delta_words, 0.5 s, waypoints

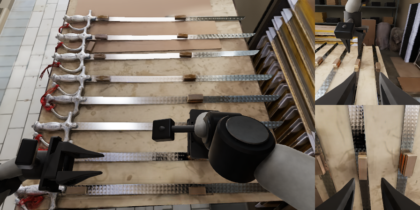R 99 472 133, -2 100 2, 5 -1 100, 35. L -121 415 76, 100 -2 1, 1 -1 -100, 31. Camera 552, 0 89 45, 100 0 0

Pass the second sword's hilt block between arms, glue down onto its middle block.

R right 2 up 48 away 11 tipnear 1 open 1 L right 0 open 1
